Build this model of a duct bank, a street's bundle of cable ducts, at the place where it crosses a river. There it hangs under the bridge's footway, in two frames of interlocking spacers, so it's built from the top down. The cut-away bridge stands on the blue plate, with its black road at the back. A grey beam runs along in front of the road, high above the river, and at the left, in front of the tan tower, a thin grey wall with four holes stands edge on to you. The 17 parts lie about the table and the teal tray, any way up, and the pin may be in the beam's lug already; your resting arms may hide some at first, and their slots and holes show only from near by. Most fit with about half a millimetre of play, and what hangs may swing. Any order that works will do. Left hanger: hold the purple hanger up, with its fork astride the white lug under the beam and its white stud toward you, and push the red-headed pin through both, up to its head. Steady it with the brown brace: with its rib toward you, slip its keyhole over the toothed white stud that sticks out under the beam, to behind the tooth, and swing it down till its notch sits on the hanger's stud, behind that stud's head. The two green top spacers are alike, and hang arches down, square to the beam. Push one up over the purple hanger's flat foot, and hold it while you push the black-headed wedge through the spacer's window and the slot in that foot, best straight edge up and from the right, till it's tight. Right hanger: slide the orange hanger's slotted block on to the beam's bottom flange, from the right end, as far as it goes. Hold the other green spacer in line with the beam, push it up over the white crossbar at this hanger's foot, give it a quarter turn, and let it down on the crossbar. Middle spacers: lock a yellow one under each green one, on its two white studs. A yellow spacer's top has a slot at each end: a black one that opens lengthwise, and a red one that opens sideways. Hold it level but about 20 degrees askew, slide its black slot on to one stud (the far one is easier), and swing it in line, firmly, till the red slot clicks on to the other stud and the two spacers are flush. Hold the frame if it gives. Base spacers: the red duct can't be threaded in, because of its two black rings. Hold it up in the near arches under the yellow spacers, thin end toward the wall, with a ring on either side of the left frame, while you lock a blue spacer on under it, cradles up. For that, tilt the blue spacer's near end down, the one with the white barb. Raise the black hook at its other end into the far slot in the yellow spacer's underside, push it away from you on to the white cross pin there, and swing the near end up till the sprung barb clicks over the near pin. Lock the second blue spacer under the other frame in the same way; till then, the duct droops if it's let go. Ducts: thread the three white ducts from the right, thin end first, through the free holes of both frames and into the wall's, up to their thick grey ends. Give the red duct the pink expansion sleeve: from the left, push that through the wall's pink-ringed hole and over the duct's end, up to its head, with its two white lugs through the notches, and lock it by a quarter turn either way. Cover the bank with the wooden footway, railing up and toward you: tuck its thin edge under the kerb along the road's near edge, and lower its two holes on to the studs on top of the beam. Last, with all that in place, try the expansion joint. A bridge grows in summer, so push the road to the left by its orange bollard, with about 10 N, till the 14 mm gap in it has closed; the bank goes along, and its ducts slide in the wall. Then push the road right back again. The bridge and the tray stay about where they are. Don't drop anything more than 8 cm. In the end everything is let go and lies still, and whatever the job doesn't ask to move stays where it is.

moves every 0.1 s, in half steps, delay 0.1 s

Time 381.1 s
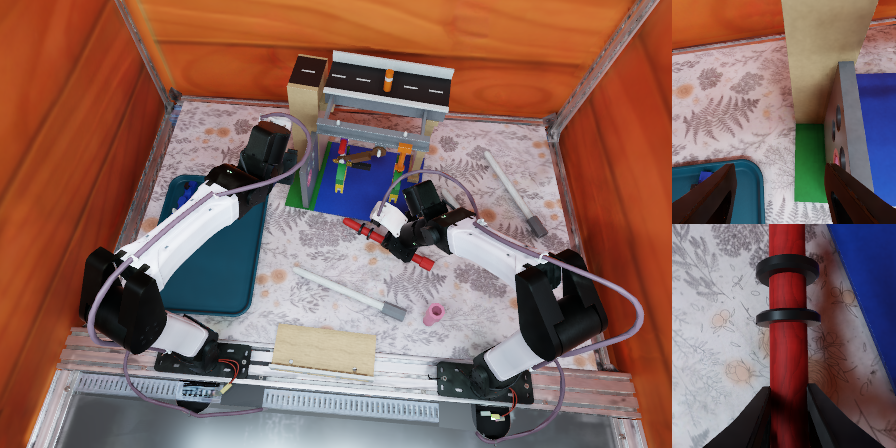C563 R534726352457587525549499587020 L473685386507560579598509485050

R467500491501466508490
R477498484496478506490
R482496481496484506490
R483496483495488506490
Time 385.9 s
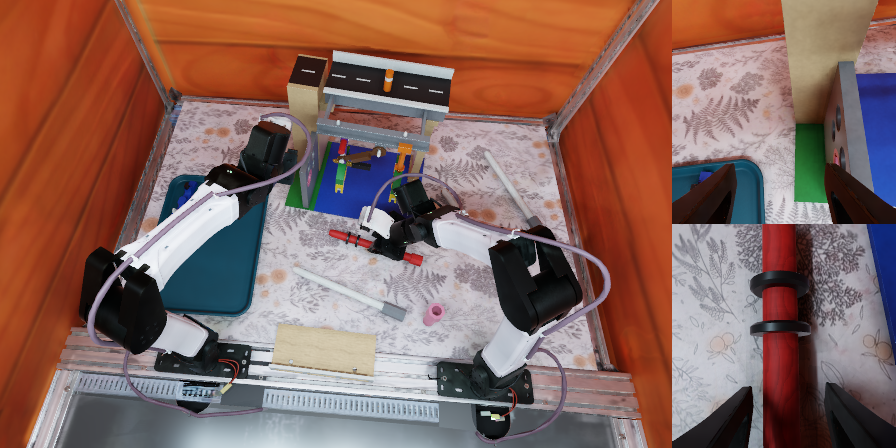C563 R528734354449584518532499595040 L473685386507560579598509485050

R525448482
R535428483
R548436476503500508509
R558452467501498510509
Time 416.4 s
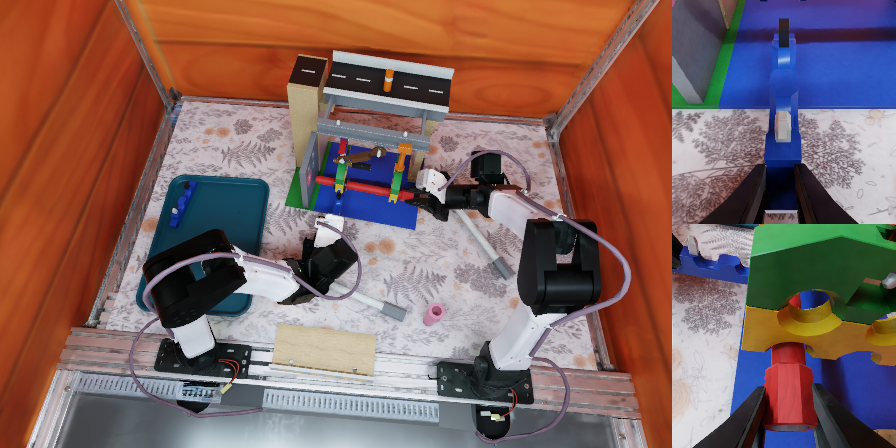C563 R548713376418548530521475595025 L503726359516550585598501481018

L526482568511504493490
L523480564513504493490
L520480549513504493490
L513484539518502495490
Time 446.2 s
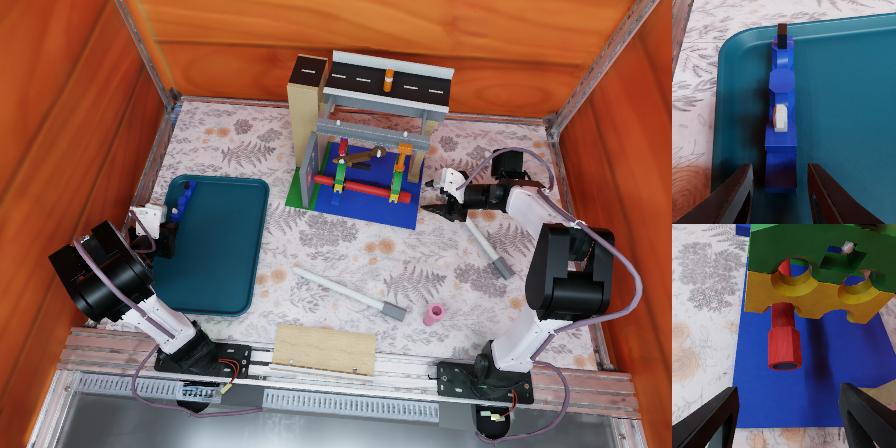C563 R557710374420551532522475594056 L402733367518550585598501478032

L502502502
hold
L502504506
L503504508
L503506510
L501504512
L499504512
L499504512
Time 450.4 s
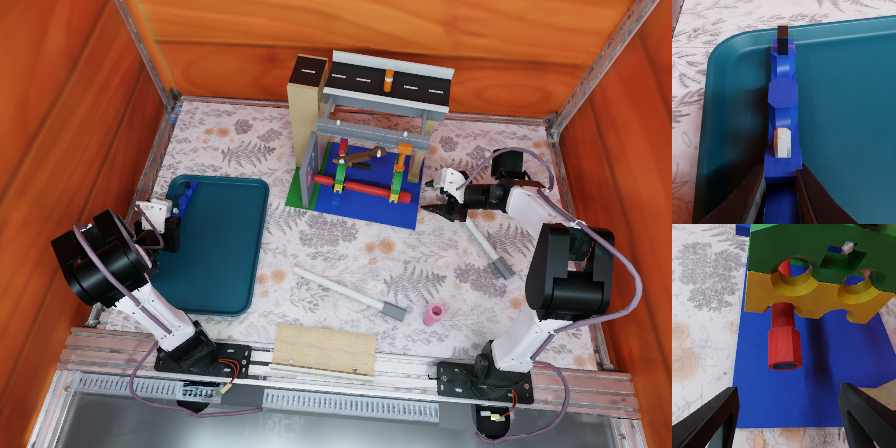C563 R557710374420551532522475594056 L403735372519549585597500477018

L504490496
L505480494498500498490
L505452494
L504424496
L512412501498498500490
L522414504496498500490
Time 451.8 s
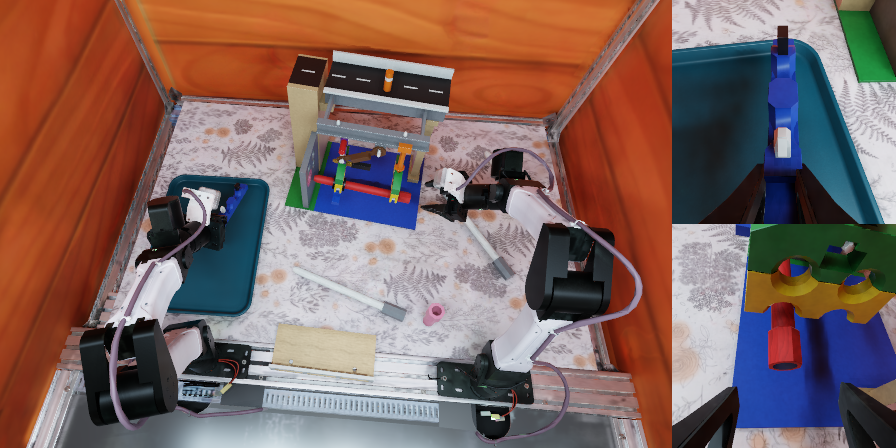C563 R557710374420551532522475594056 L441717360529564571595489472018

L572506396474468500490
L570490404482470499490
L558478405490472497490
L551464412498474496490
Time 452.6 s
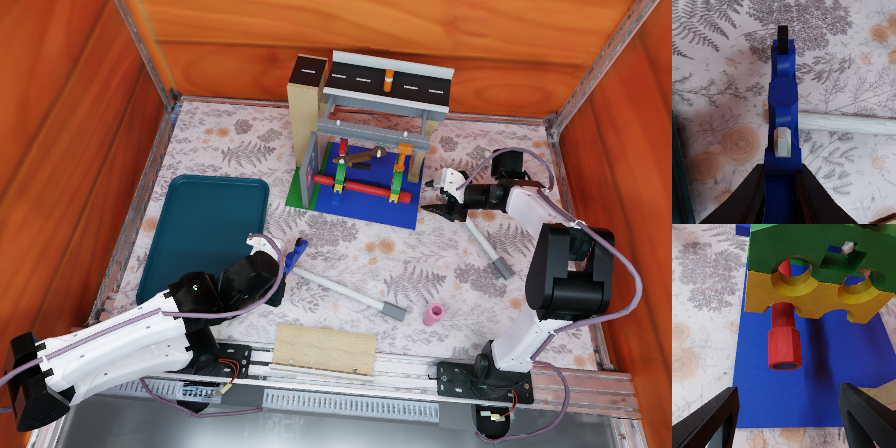C563 R557710374420551532522475594056 L477712325536575556592483464018

L608418575540464495490
L631420586545470490490
L649436580549474488490
L655444576549476486490
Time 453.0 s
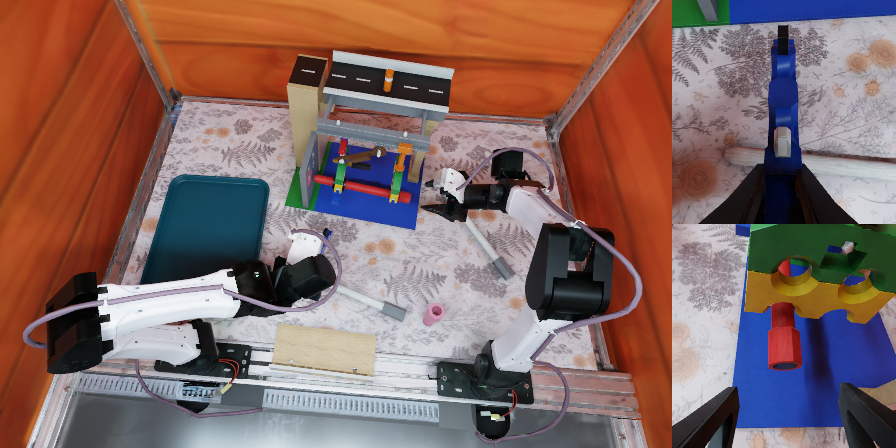C563 R557710374420551532522475594056 L495710331524574563595495469018

L652466564549478486490
L647480554547480486490
L622488542545482486490
L603488534541482485490
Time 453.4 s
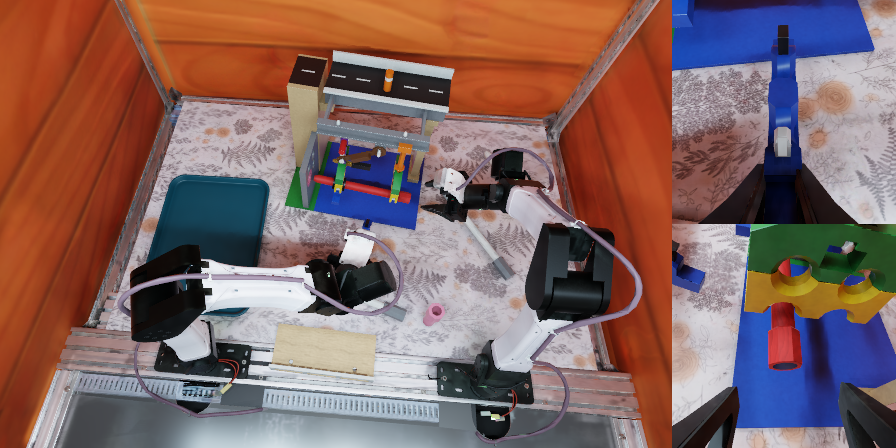C563 R557710374420551532522475594056 L519715336521566572595502470018

L569476529537482483490
L546466526533482483490
L524456524529484484490
L514452523525484484490
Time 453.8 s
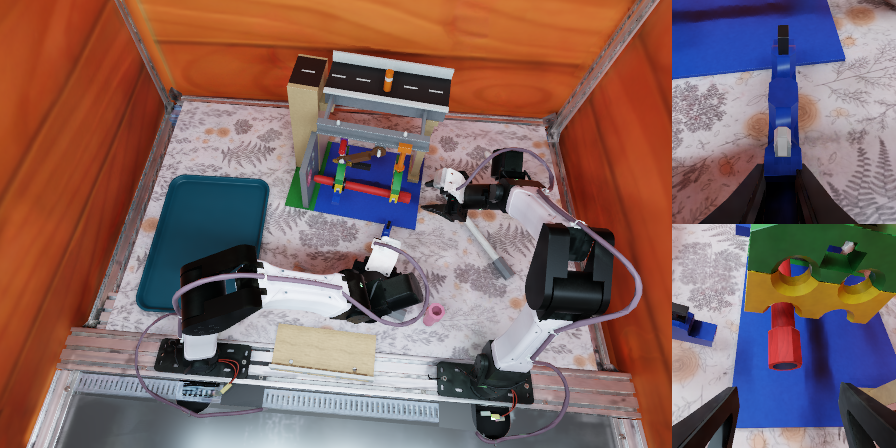C563 R557710374420551532522475594056 L530720338521560577596504471018

L506452522523486486490
L504456520521486488490
L503458518519486488490
L503458518519486488490
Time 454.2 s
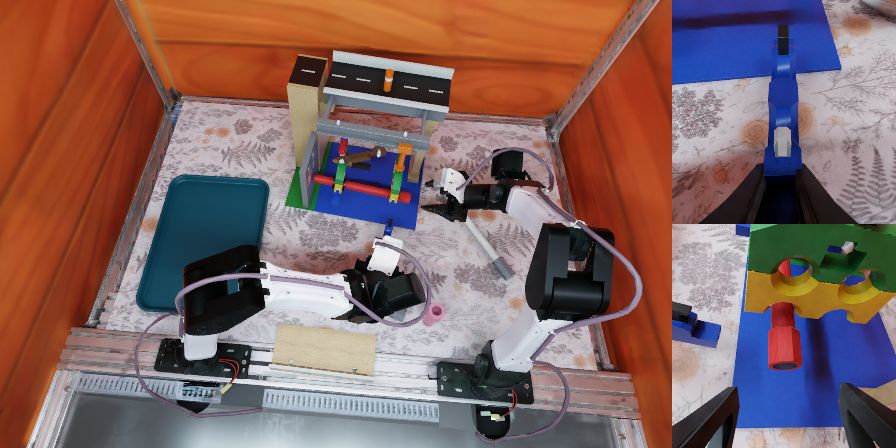C563 R557710374420551532522475594056 L531719338521558578596503472018

L501462516517488491490
L497472512516490495490
L493482511512492497490
L493488509508494499490
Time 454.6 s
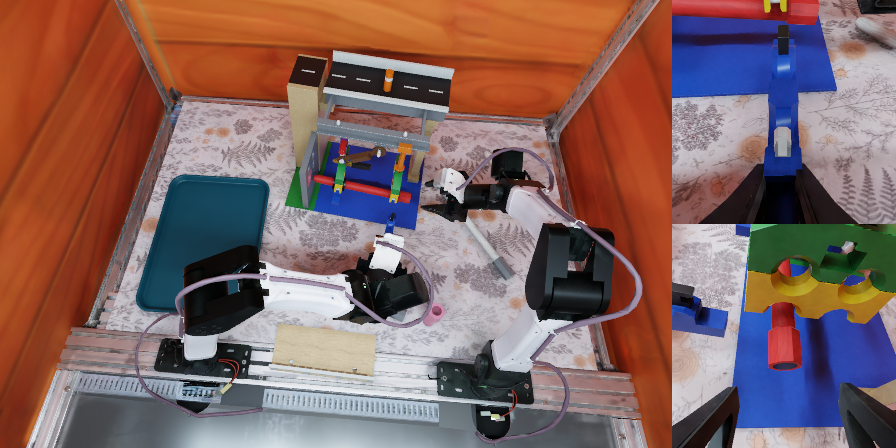C563 R557710374420551532522475594056 L533715340521553583597500476018

L494494504
L496498502
hold
hold
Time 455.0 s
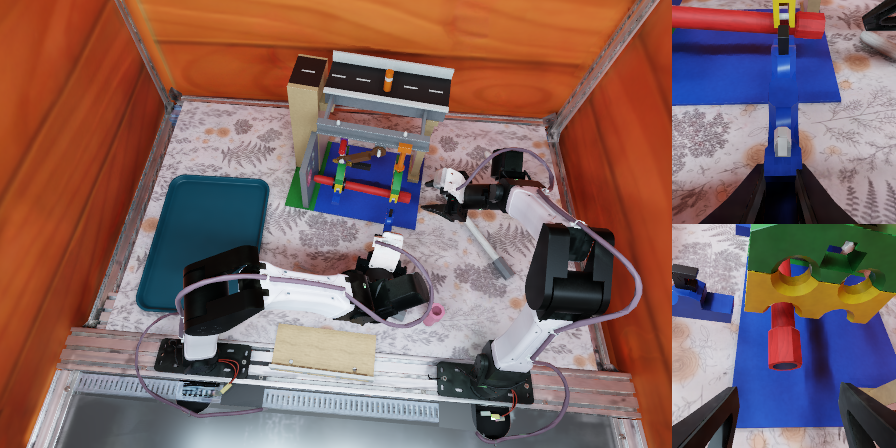C563 R557710374420551532522475594056 L532714341519550585598500478018

hold
L494520504498500504490
L489536513499498508490
L502556522496498504490
L516570529496498500490
L518570543
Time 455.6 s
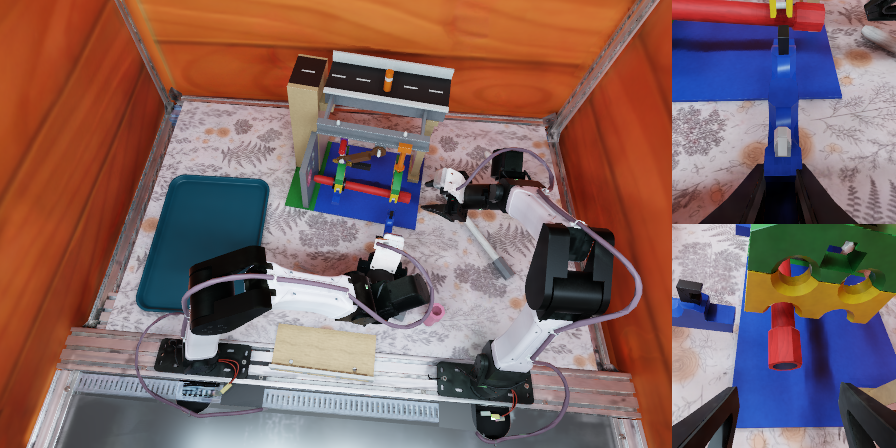C563 R557710374420551532522475594056 L533718342518550585598501479018

L518560551498498498490
L521534559
L527514564500504496490
L530504568502506496490
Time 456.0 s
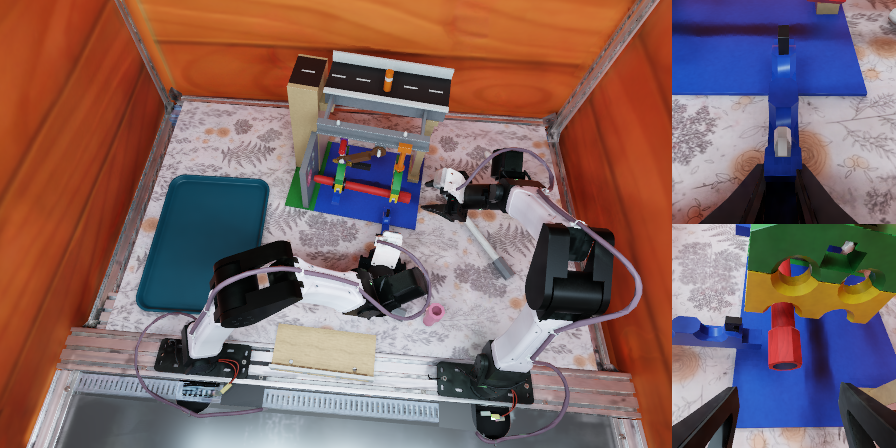C563 R557710374420551532522475594056 L534727349514549586599501483018

L528502570502508496490
L526506568500510500490
L523508564500512500490
L524508546498512500490
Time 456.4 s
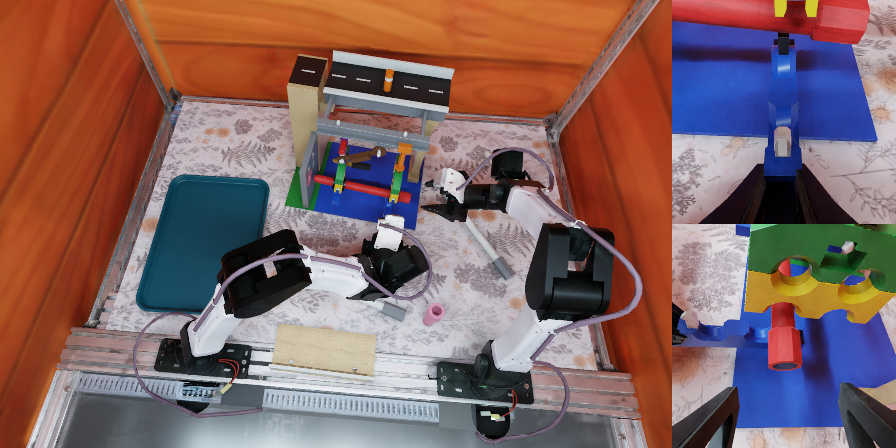C563 R557710374420551532522475594056 L536726359514547587599500485018

L515508539504510502490
L511508531508508501490
L508508529510506501490
L506504530512504501490
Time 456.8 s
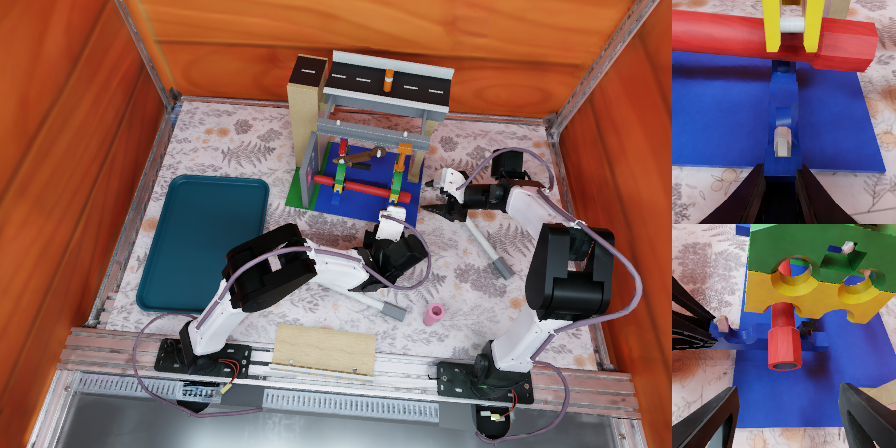C563 R557710374420551532522475594056 L537727366515544589599500484018

L504500528514504501490
L502496526516502499490
L500494524516502499490
L498496524516502499490
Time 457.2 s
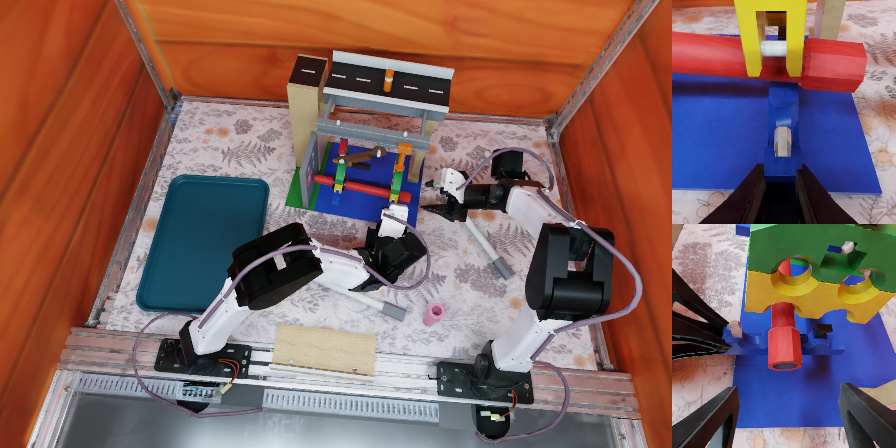C563 R557710374420551532522475594056 L539726369517538591598499482018

L496498522516502499490
L491504519512500501490
L489508513506500504490
L489510509
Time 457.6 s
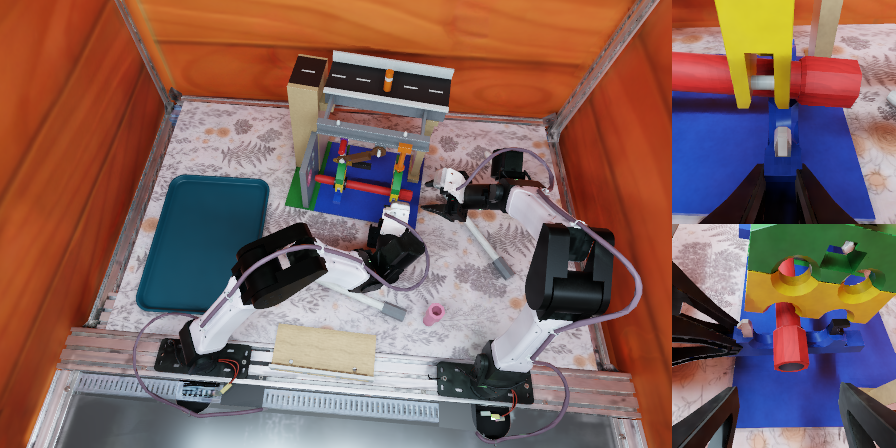C563 R557710374420551532522475594056 L541724371518531593598497482018

L489512507
L489512507
L489512507
L488514505
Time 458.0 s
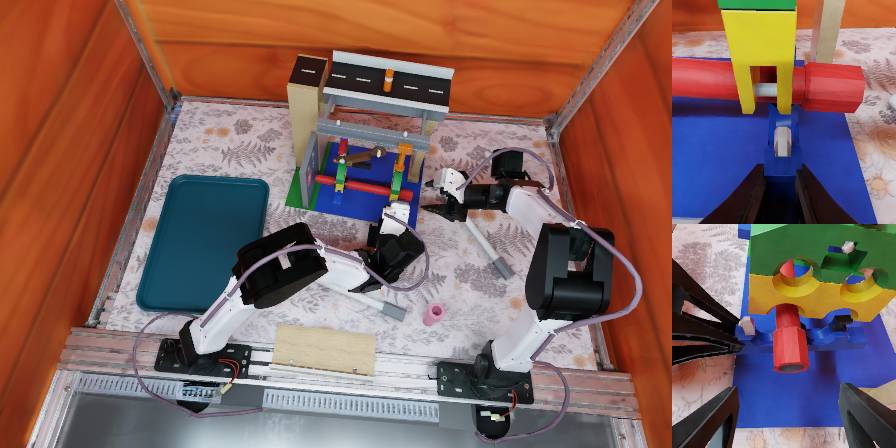C563 R557710374420551532522475594056 L540723371517530594598498483018

L494512502
L500508500
L504506498
L504504498
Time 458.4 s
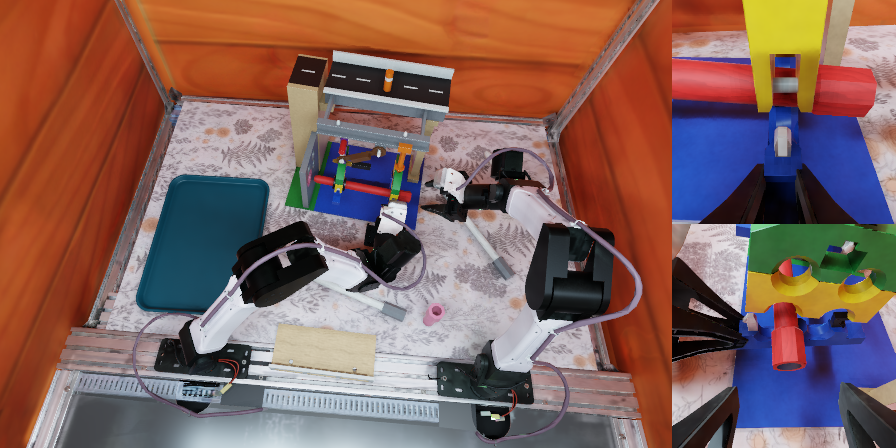C563 R557710374420551532522475594056 L539724372516530594599500483018

L502504498
L502504498
L502504498
L504502498
hold
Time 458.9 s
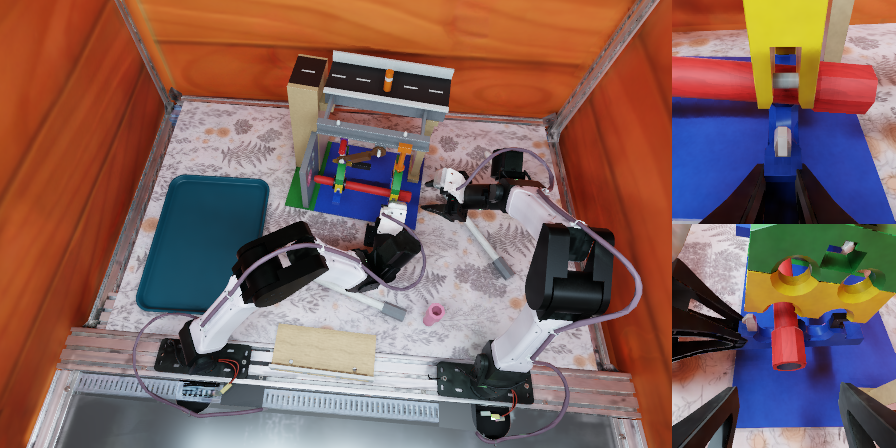C563 R557710374420551532522475594056 L539725372517530594598500483018

hold
hold
hold
hold
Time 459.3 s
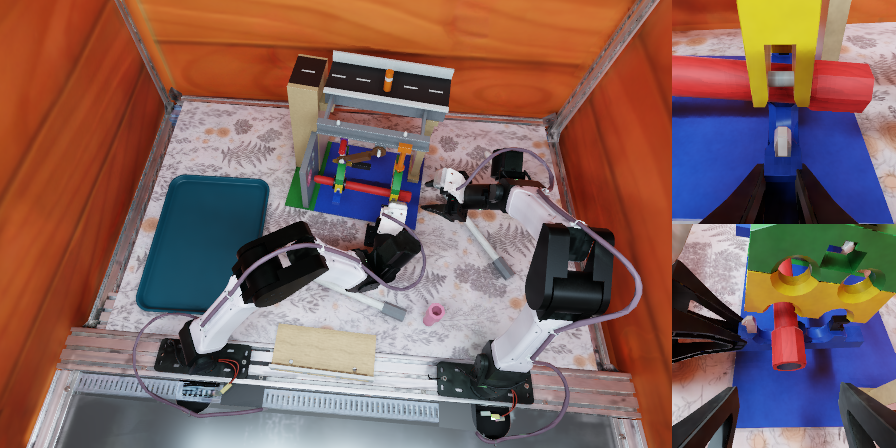C563 R557710374420551532522475594056 L539725372517530594598500482018

L502498496
L503496492502500502490
L503496492
L502498494
L500498496
L500496496
L500496496
L500496496
L500496496
L500496498
L500496498
L500496498
L500496498
hold
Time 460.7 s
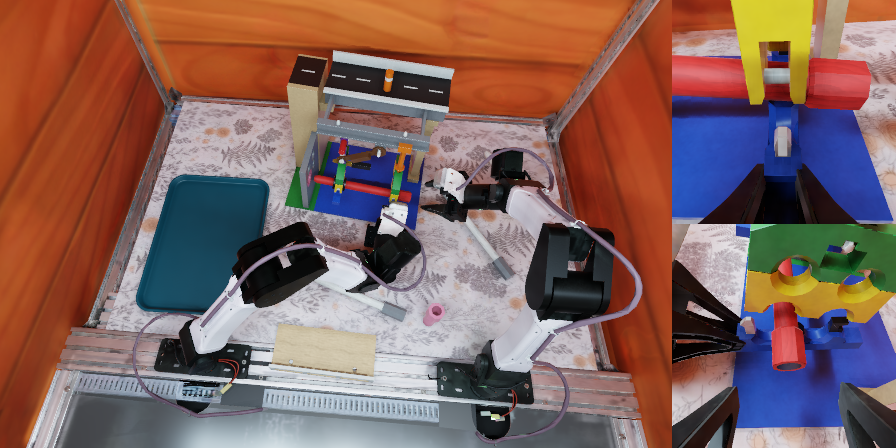C563 R557710374420551532522475594056 L539725372517530594598501482018

hold
hold
hold
hold
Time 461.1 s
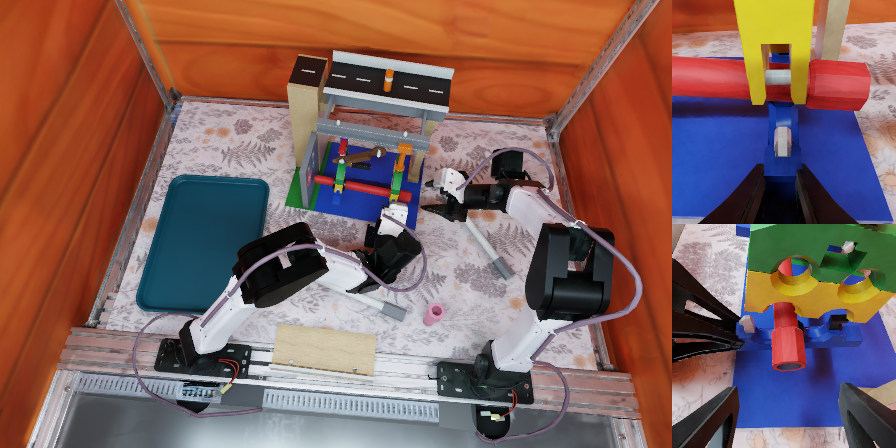C563 R557710374420551532522475594056 L539725371517530594598501482018

hold
L500500500
L500500500
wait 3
L500500500
L500498500
hold
hold
L500496500
hold
L500496500
L500494500
L500494500
L500494500
L500494500
L500492500
L500492500
L500492500
L500490500
L500488500
L500488500
L502486502
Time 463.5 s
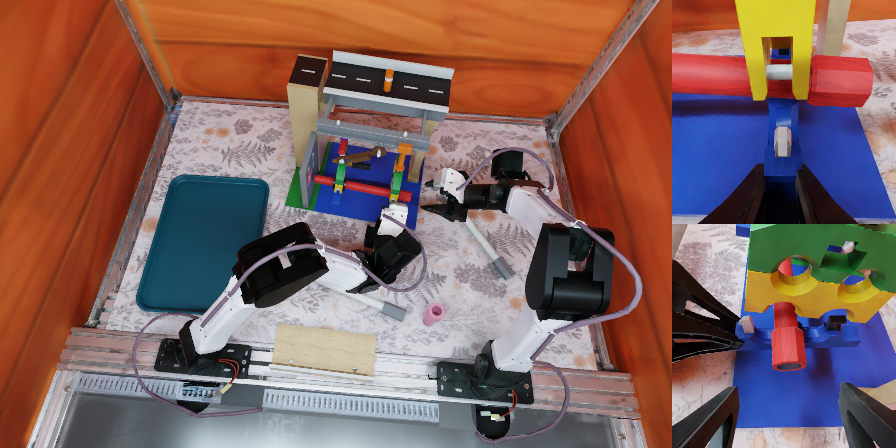C563 R557710374420551532522475594056 L539725371516530594598502482018

L502486502
L502488502
L502492502
L502494502
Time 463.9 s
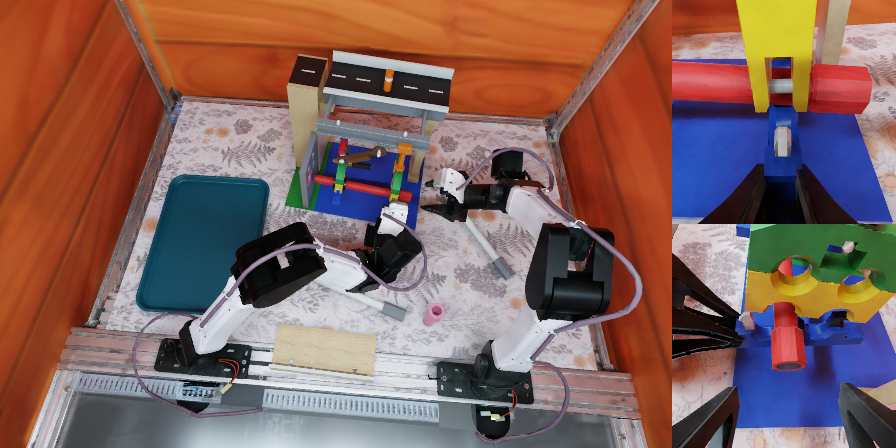C563 R557710374420551532522475594056 L539724371516530594598501482018

L502494502
L502494502
L502494502
L502494502
L502496502
L502496500
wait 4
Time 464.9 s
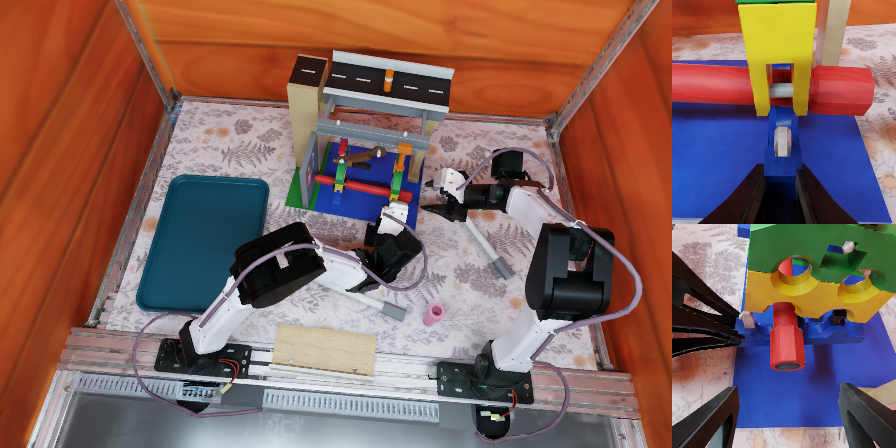C563 R557710374420551532522475594056 L539723371516530594598501482018

hold
L502494500
L502490500
L502486500
L502484500
L502486500
L502484502
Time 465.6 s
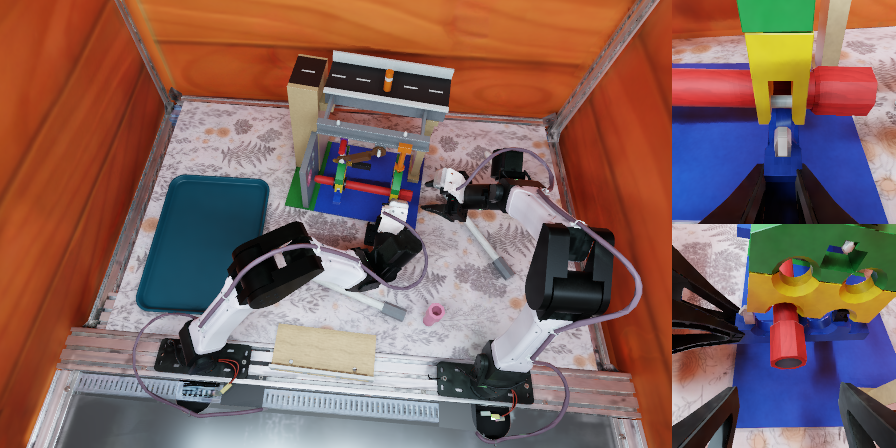C563 R557710374420551532522475594056 L539722371517530594598501482018

L502490500
L502494500
L500498504
L499496508
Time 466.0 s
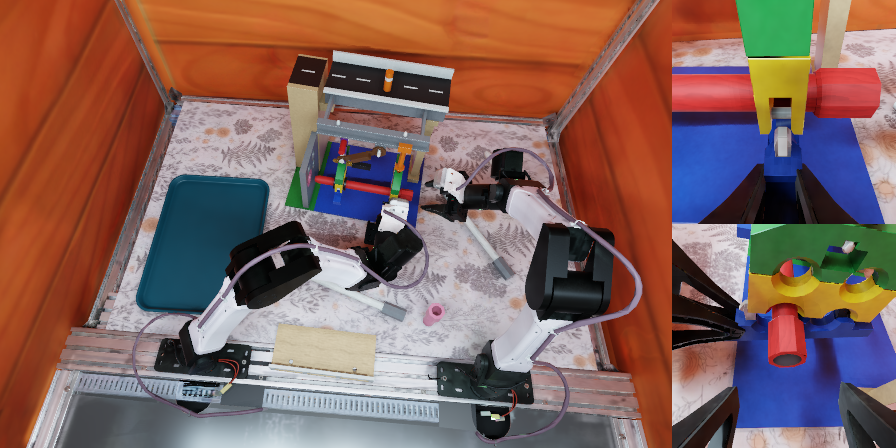C563 R557710374420551532522475594056 L539720371517530594598501482018

L501500510
L507502511
L511504511500504498490
L509504515
L506504520500500500490
L504500522
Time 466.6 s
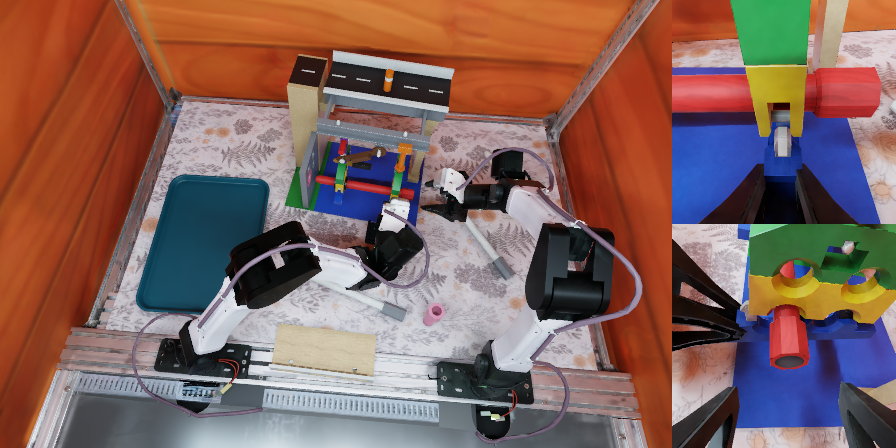C563 R557710374420551532522475594056 L539720371517530594598501482018

L502500524
L499506518
L499506516
L501508514
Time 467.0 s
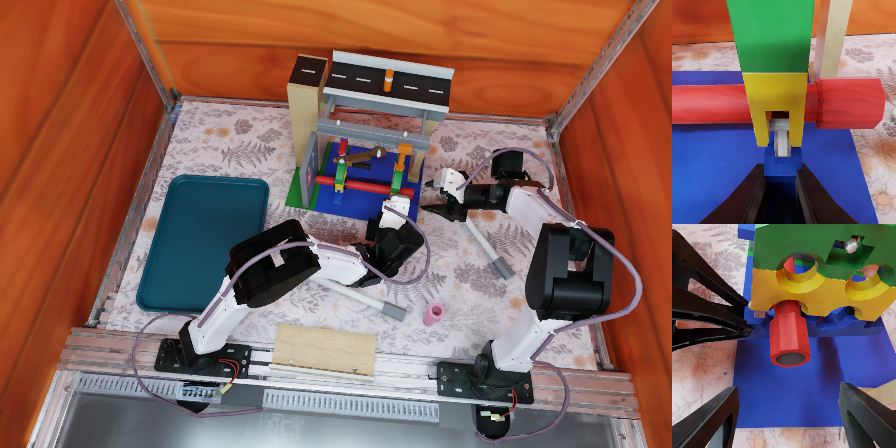C563 R557710374420551532522475594056 L539719373517530594598500482018

L503508512
L503508512
L503506512
L503508510
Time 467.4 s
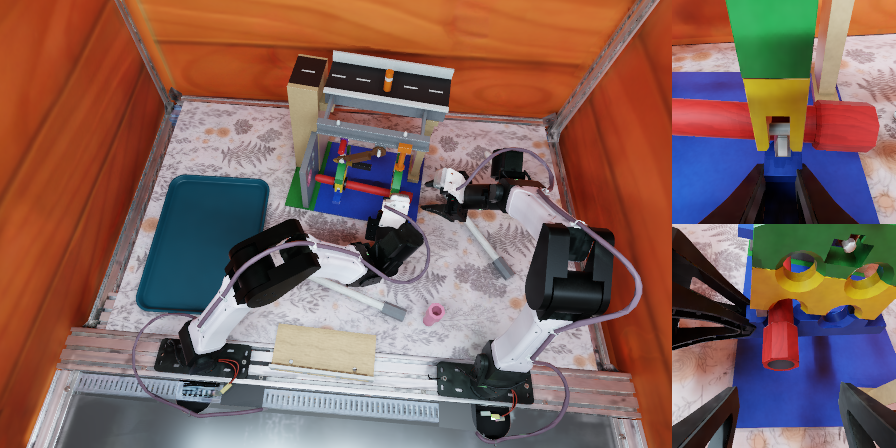C563 R557710374420551532522475594056 L539719373517530594598500482018

L503510508
L502510504
L502510502
L502510500
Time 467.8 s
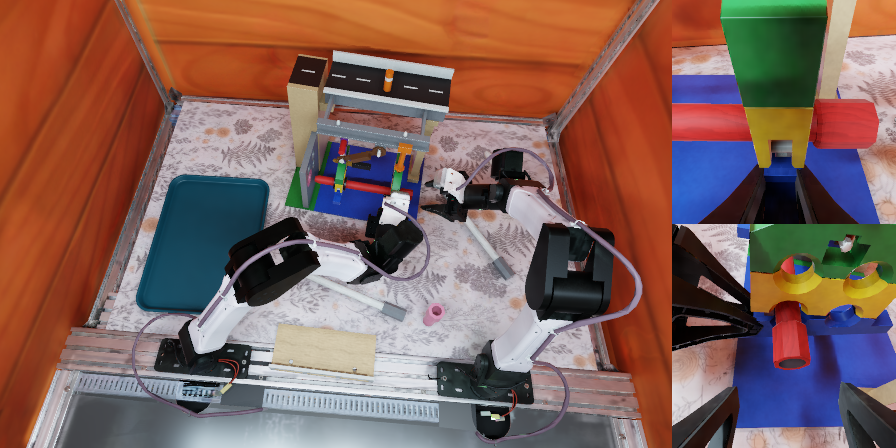C563 R557710374420551532522475594056 L539718375517530594598501482018

L502510498
L500510498
L500508498
L500506498
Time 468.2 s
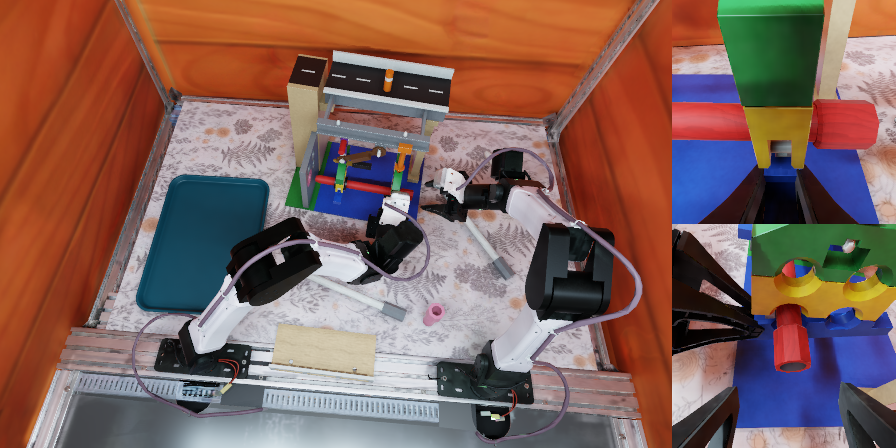C563 R557710374420551532522475594056 L540719375517529594598500482018

L498504498
L500504498
L498504498
L500504498
L500504498
L498504498
L498504498
L498502498
L498504498
hold
L496496496494500502490
L493490493490498503490
L493488491484498503490
L495480490482500503490
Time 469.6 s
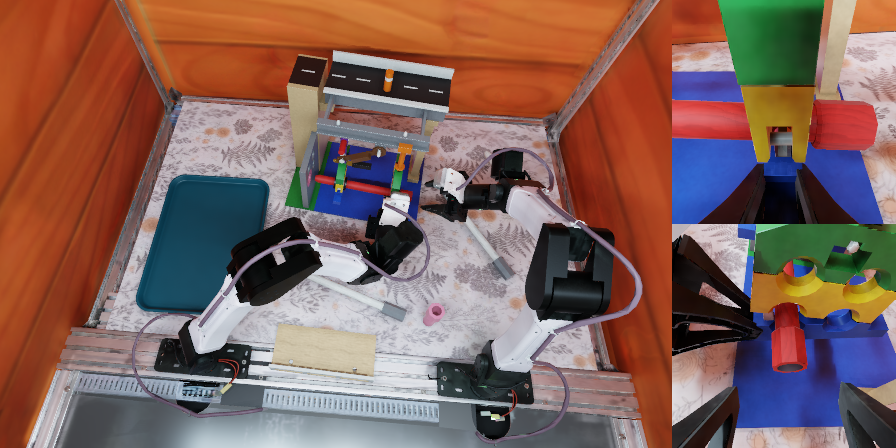C563 R557710374420551532522475594056 L539720375516531594598501483018

L491478489478500506490
L491478487476500506490
L491476487474500504490
L489474487474500504490
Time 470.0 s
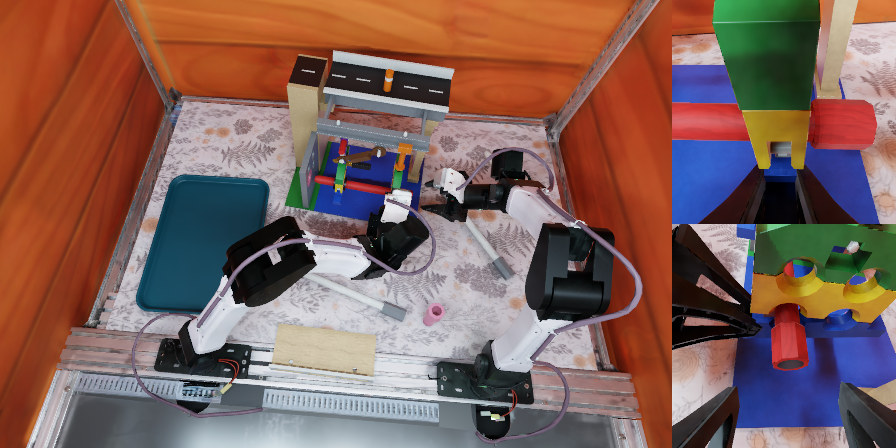C563 R557710374420551532522475594056 L539718374515536592599502484018

L489472487474502502490
L489468489474502502490
L487466491476502500490
L487464493480500500490
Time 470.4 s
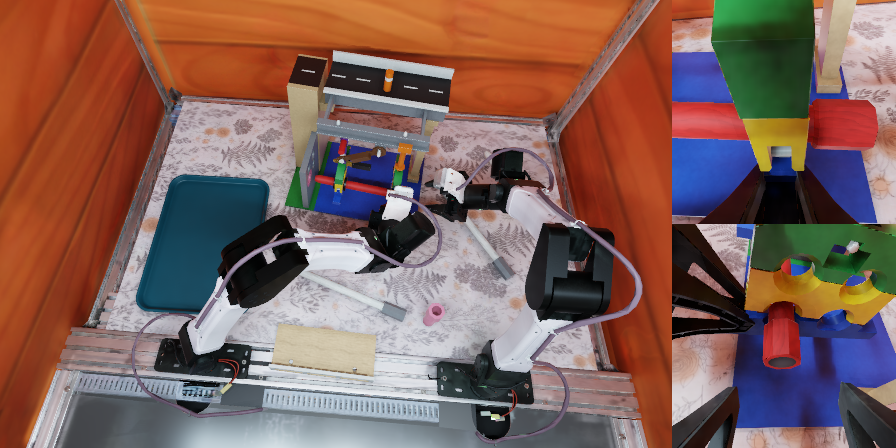C563 R557710374420551532522475594056 L539717372513546588599503484018

L490460495482500499490
L490458497486500499490
L488454497488500497490
L490450497490500495490
